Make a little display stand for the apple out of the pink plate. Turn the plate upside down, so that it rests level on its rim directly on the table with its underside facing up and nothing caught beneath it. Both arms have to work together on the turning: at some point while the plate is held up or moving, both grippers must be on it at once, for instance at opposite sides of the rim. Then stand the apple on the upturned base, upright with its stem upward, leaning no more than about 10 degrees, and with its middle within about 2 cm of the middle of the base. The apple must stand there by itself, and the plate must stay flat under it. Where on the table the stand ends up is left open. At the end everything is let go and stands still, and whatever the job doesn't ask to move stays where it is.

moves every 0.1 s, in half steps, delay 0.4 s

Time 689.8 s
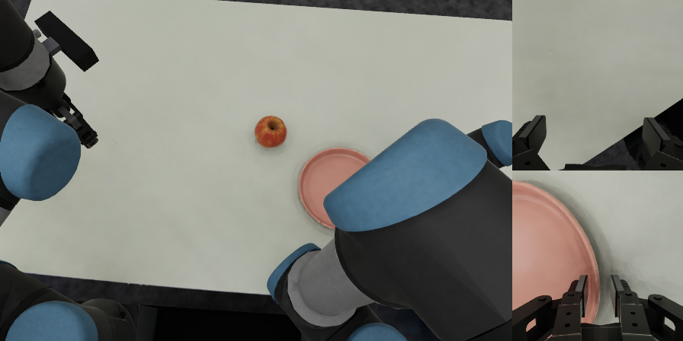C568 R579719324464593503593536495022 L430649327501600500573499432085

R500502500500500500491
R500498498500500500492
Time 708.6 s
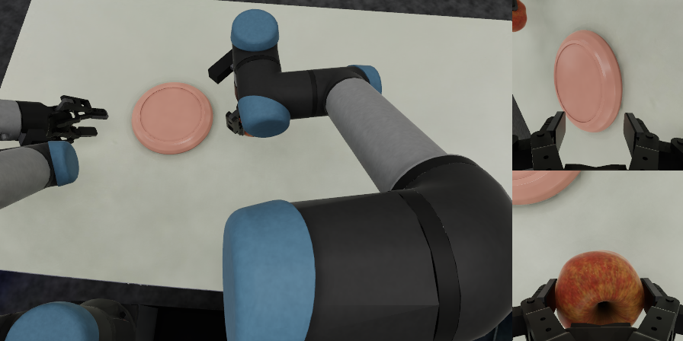C568 R500703361500600499568500573071 L419697354567567533440575470052

R321514536
R335528534
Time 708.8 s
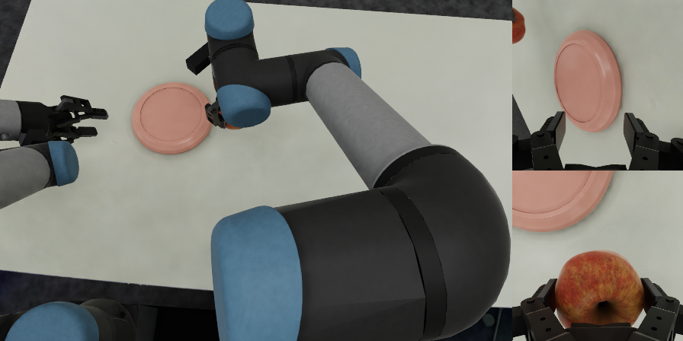C568 R490700363500600499568500573071 L419697354567567533440575470052

R376536526
R411540518
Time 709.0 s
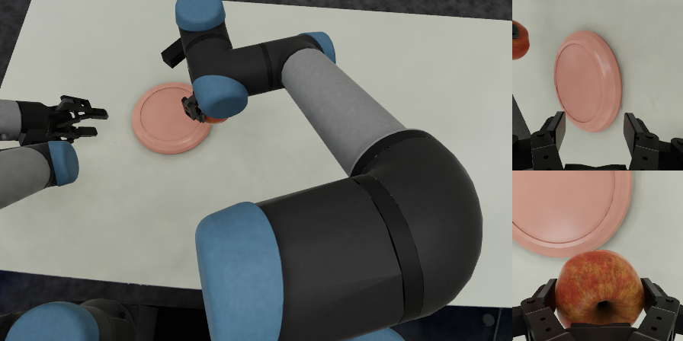C568 R478698365500600500568500573071 L419697354567567533440575470052

R446530512
R469520507
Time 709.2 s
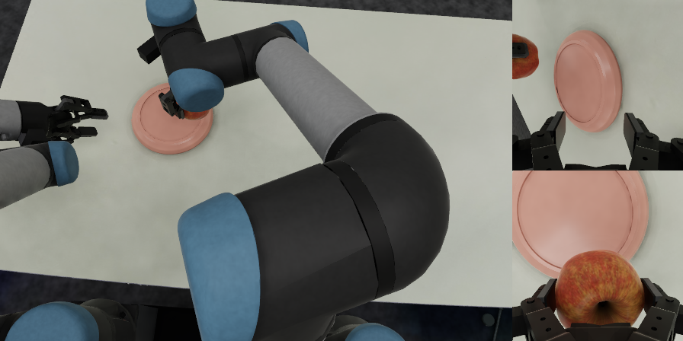C568 R467699368500600500568500573071 L419697354567567533440575470052

R483510506
R491504505
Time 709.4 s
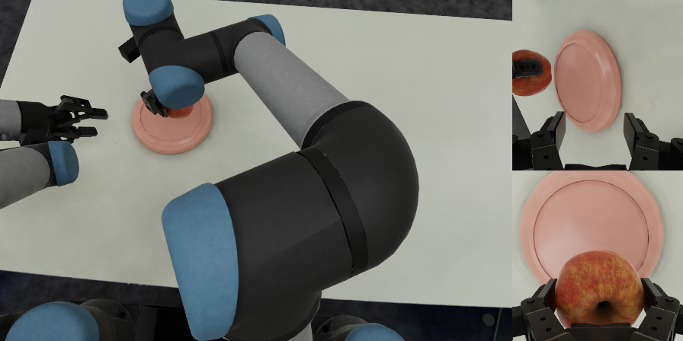C568 R459701369500600500568500573071 L419697354567567533440575470052

R496500504
R498500504
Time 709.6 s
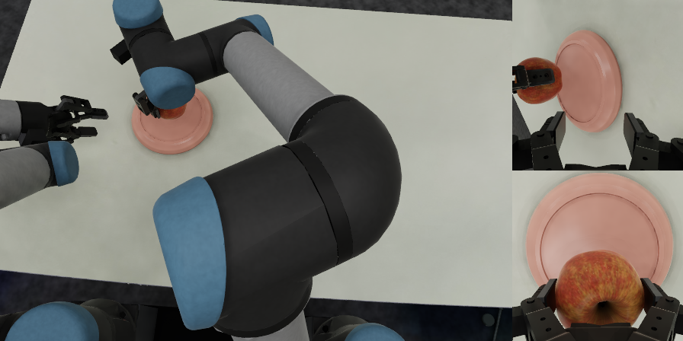C568 R455703370500600499568500573071 L419697354567567533440575470052

hold
hold
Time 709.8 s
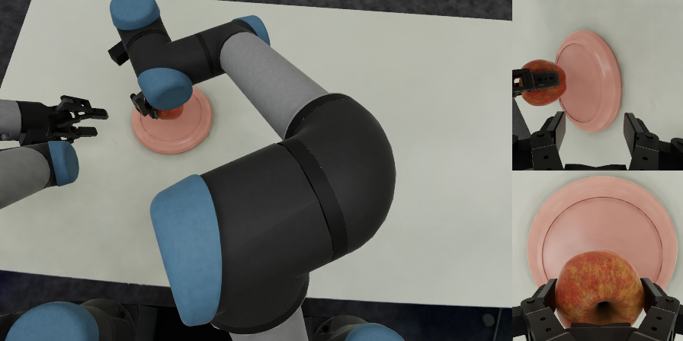C568 R454704370500600499568500573071 L419697354567567533440575470052

hold
hold
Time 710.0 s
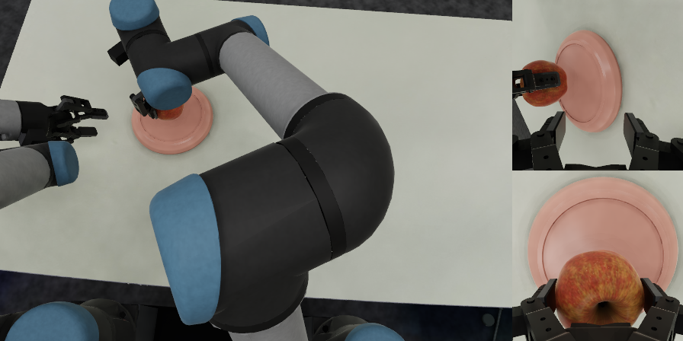C568 R453704370500600499568500573071 L419697354567567533440575470052

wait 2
R500508504
R497518508
R497526508
R497530508
R499528506
R500526504
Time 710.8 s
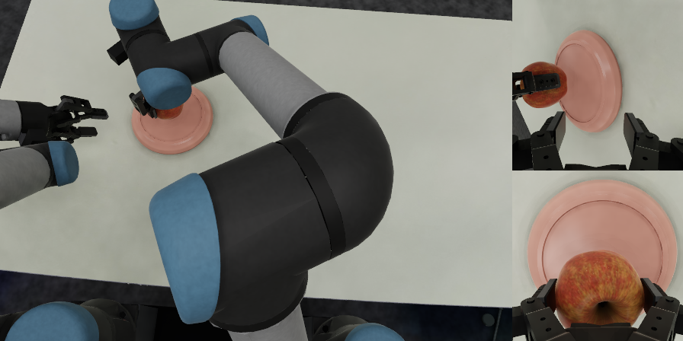C568 R453704371500600500568500573071 L419697354567567533440575470052

R500524502
R500522500
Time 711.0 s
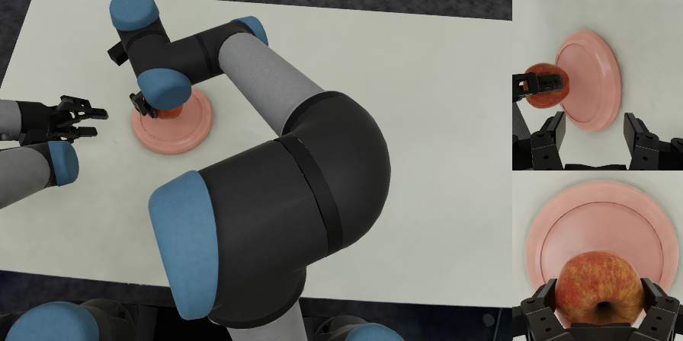C568 R453706371500600500568500573071 L419697354567567533440575470052

R502516498
R502512498
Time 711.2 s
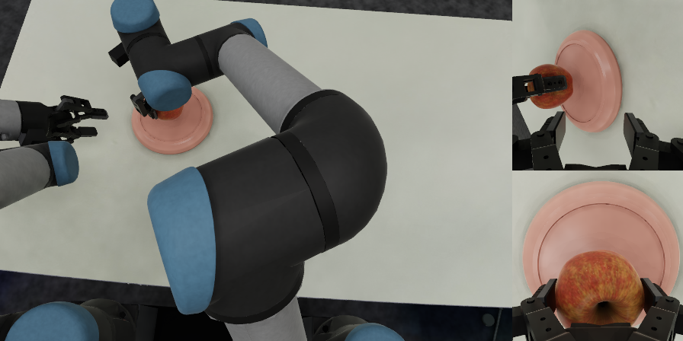C568 R453707372500600500568500573071 L419697354567567533440575470052

R502508498
R502506496
